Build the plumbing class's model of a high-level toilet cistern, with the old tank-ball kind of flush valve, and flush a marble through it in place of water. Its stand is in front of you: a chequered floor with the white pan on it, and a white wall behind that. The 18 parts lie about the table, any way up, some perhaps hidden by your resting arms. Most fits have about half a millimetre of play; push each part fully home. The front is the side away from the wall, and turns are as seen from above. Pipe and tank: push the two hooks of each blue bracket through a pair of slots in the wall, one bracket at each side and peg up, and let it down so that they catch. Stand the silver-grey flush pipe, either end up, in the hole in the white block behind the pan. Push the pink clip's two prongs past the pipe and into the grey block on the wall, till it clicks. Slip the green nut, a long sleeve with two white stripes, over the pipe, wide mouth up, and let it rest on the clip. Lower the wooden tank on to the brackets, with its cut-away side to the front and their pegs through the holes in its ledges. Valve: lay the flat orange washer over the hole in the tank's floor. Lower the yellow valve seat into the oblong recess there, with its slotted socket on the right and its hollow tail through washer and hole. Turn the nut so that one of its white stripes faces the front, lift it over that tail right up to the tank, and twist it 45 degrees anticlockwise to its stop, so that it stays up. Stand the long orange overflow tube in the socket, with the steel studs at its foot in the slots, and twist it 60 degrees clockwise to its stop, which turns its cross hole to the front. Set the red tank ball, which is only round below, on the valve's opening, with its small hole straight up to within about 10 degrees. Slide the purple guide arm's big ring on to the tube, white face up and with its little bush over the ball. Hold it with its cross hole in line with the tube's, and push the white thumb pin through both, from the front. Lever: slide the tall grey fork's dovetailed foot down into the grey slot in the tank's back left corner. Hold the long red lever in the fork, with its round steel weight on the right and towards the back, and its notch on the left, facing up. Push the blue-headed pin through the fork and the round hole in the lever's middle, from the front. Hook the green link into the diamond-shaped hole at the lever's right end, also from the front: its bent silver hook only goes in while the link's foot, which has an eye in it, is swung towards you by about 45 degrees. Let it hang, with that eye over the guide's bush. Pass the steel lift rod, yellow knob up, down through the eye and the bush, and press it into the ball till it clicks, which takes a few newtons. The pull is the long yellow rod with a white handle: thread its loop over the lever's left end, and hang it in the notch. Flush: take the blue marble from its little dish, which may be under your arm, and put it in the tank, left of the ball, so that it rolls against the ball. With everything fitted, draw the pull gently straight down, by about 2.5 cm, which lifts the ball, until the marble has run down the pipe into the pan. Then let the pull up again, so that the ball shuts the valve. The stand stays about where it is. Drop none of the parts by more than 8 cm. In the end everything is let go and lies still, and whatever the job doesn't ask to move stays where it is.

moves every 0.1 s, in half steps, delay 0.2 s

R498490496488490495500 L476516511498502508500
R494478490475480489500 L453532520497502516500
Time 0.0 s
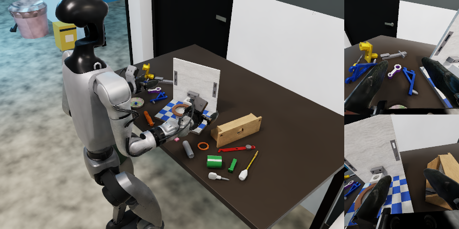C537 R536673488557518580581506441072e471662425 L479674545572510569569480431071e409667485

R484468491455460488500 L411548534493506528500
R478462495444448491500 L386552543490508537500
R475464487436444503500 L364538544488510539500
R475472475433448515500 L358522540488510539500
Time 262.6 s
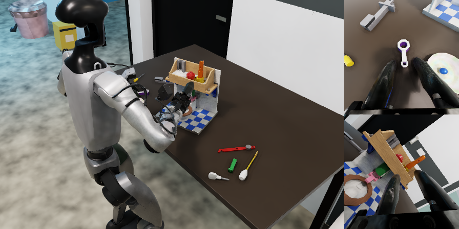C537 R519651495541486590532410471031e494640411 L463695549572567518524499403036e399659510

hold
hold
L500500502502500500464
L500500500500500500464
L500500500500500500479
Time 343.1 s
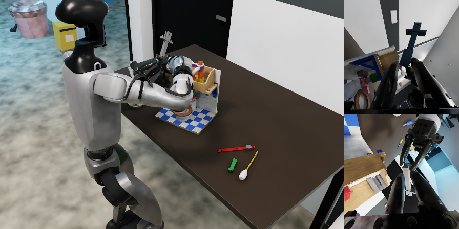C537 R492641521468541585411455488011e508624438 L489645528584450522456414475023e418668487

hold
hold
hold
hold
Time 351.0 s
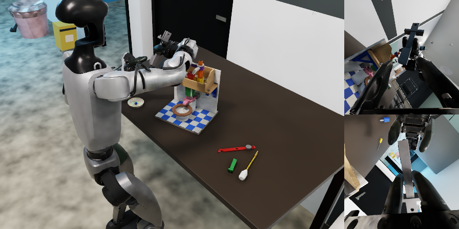C537 R487631532436530571429442460016e503614458 L480642525590456493457417465051e407666499

L466520506
R494482494494502498490 L476506505518500501500
R487466489490502494490 L486494507534500500500
R491448480485510479490 L493488512556504505500
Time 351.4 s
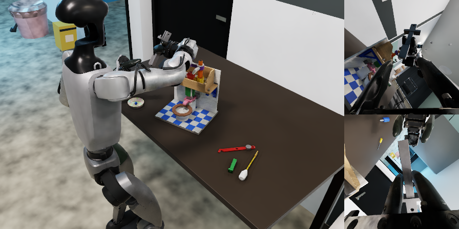C537 R487631532437530571428442461016e503613458 L474645525590456492456418464051e403664499

R501442476484518465490 L495486516570506507500
R527452481490530452490 L495494528575506519500
R546464490498536446490 L496504538573506525500
R570470503507546444490 L499516570558500543500
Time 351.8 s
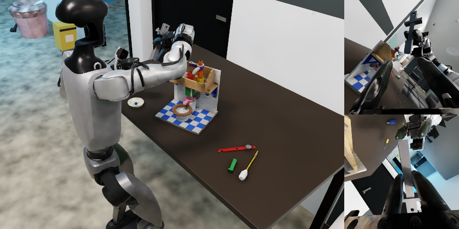C537 R487624530446543572419449470016e504607455 L473643526590463476456430444051e401661506

R585468512513550441490 L504528596543490556500
R591464516522556447490 L505546608515478567500
R593460518528558451490 L503560610493470570500
R579464512532558461490 L512576586479468571500
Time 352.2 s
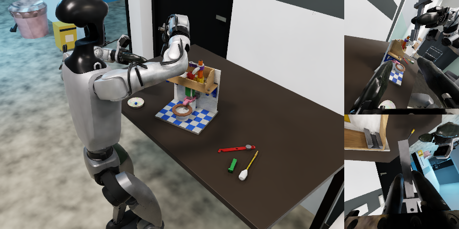C537 R501619529490555583401485498016e505602451 L473645538594501466472447420051e401650522

R570468509532558465490 L519586561477468569500
R546482500533554478490 L550544510498488536500
R524494497531550487490 L577492475520510501500
R496510492528540499490 L582444452537522472500
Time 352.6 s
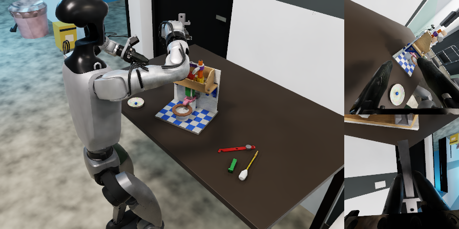C537 R513616531530540586405507530016e506606449 L477656550591536478507436423051e408643530

R479514489524532505490 L570418455542524458500
R486524491514518505490 L547420466536518460500
R496526496508508502490 L531428475531514467500
R504516498504504498490 L517448487521508475500
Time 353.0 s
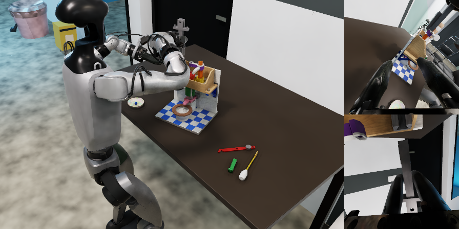C537 R512620530549530582414501551016e506614451 L490649541592528471488450414051e415645530

R502502500504502496490 L514458493515504481500
R502494502 L508472502509500488500
R502494502 L504480506508498492500
R504494500 L502486510506496496500
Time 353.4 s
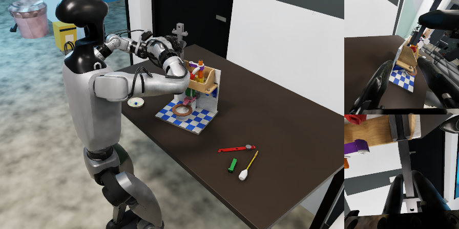C537 R512623529551529581415500553016e506617451 L494642537593520468477461411051e416645530

R504494500 L502488510504496496500
R504494500 L500488510
R502496500 L501488512
L500490510
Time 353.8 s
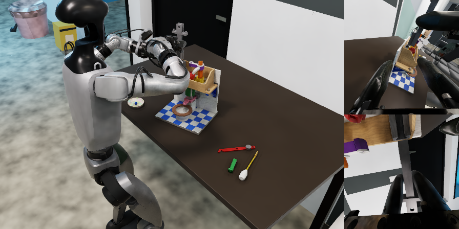C537 R512623530551528581415501553016e506617451 L494641537593519468476463410051e417645530

L500492508
L500496504
hold
hold
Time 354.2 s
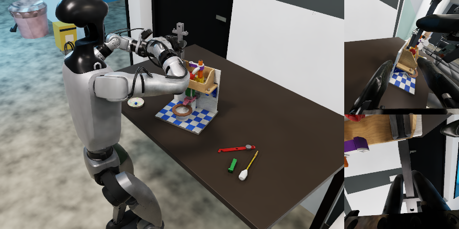C537 R512623530552527581416501554016e506618451 L494640538593518469477464410051e417645530

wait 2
R500506500502500500490
R502512500502502500490
R500512500
R500514500
R498516500
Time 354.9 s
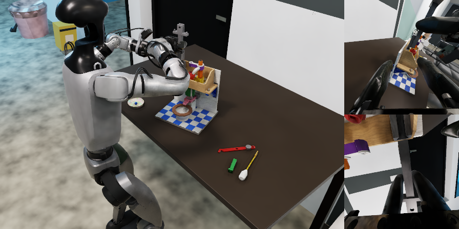C537 R512623529552526581416500554016e506619451 L494640538594518469477464410051e417645531

R498518500
R498518500
R498514500
R498518500
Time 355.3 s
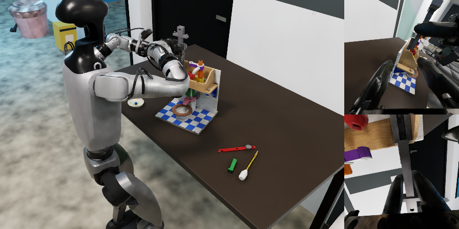C537 R513626529553526581416500555016e506620451 L494640538594518469477464410051e417645531

R498524500
R498526500
R498530500
R500500500500500500490
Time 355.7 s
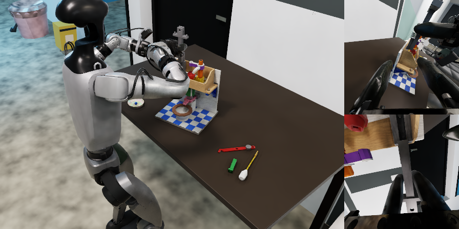C537 R513626529554523581417499555016e506621451 L494640538594518469477464410052e417645531

R500500500
hold
R504498500
R502500500
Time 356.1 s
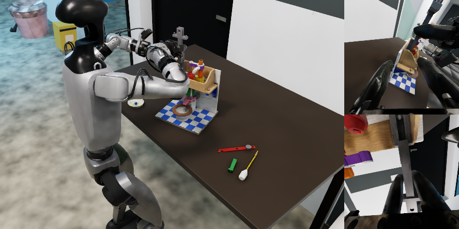C537 R512626529554523581417499555016e506622451 L494640538594518469477464410052e417645531

R498500500
R498506500
R498510500
R498514500
R498518500
R498522500
R498522500
